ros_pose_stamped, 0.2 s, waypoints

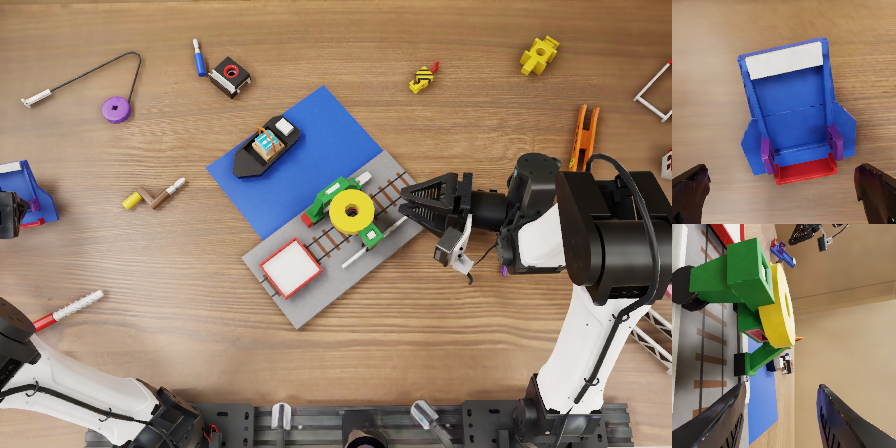R 327 -82 79, 18 98 -8, 23 4 97, 40. L 327 557 82, 49 2 -87, -2 -100 -4, 81. Camera 29 21 890, 31 1 -95, -1 -100 -1
right_pose: {position: {x: 0.3268, y: -0.0823, z: 0.0787}, orientation: {x: -0.146, y: -0.721, z: -0.677, w: 0.014}}
right_gripper: {position: 0.0405}
left_pose: {position: {x: 0.3270, y: 0.5569, z: 0.0821}, orientation: {x: -0.967, y: 0.013, z: -0.255, w: 0.016}}
left_gripper: {position: 0.0806}

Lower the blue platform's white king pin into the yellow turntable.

right_pose: {position: {x: 0.3267, y: -0.0823, z: 0.0786}, orientation: {x: -0.145, y: -0.721, z: -0.677, w: 0.015}}
right_gripper: {position: 0.0409}
left_pose: {position: {x: 0.3189, y: 0.5464, z: 0.0816}, orientation: {x: -0.959, y: -0.047, z: -0.279, w: 0.019}}
left_gripper: {position: 0.0811}
